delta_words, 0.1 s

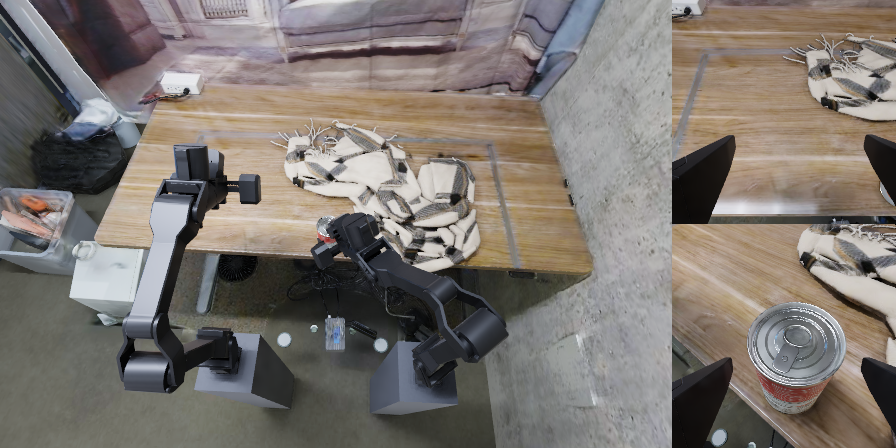R -6 843 458, -46 58 67, 82 0 57, 86. L -251 657 493, 6 65 76, 100 -2 -6, 86. Camera 942, 0 87 50, 100 0 0

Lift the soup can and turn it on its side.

R left 3 down 3 away 3 tipaway 0 L tipaway 0
